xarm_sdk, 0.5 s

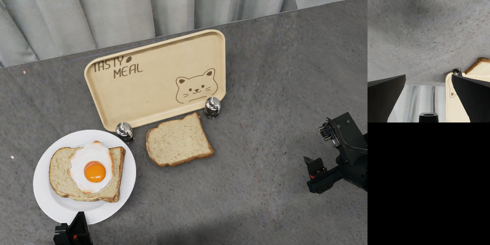R 349 -310 121, 63 12 -77, -17 99 1, 69. L 371 170 97, 89 -22 -41, -39 11 -91, 5. Camera 186 25 839, 39 -12 -91, -29 -96 0
right.set_servo_cartesian([348.7, -309.8, 120.9, 179.4, 40.0, -170.6])
right.set_gripper_position(698)
left.set_servo_cartesian([371.2, 170.5, 96.7, -114.0, 0.3, -104.3])
left.set_gripper_position(47)

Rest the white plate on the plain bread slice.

right.set_servo_cartesian([348.8, -310.0, 120.9, 179.4, 39.9, -170.7])
right.set_gripper_position(706)
left.set_servo_cartesian([350.1, 61.7, 84.2, -114.3, 0.4, -117.6])
left.set_gripper_position(0)
